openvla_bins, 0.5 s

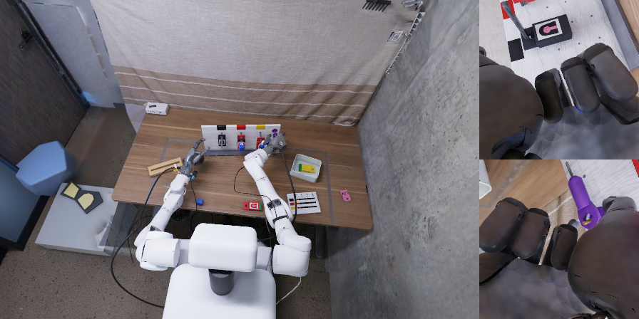R 204 -139 1523, -4 -41 91, -100 4 -3, 43, tips -24 -138 238, -22 -186 238, -4 -138 138, 19 -142 130, 32 -145 124. L -180 -73 1483, 91 -41 7, -28 -47 83, 94, tips -62 117 230, -64 226 227, -18 138 131, 4 142 127, 23 145 123. Camera 1394, 2 -54 -84

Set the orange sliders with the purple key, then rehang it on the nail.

128 128 128 127 128 128 0 131 120 125 132 137 125 128 128 128 128 128 128 128 128 128 128 128 128 128 128 128 255 128 128 128 128 128 128 128 128 128 128 128 128 128 128 128
